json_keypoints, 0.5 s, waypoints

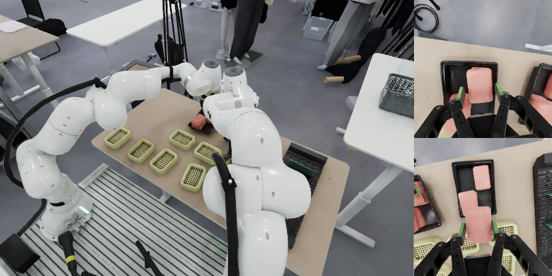R 650 -75 144, 22 -4 -97, -14 -99 1, 55. L 760 128 60, 18 4 -98, 20 -98 0, 65. Camera -68 -365 900, 57 37 -74, 54 -84 0
{"right": {"points": [623.6, -70.3, 261.2, 655.5, -37.8, 144.0, 645.1, -111.8, 144.5]}, "left": {"points": [738.8, 122.6, 178.3, 768.7, 85.7, 60.1, 751.5, 169.4, 60.5]}}

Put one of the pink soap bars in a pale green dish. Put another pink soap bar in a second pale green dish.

{"right": {"points": [518.1, -50.2, 247.1, 546.1, -24.6, 130.4, 546.8, -75.6, 130.5]}, "left": {"points": [740.9, 122.4, 172.1, 767.8, 102.5, 54.0, 757.5, 152.5, 54.3]}}
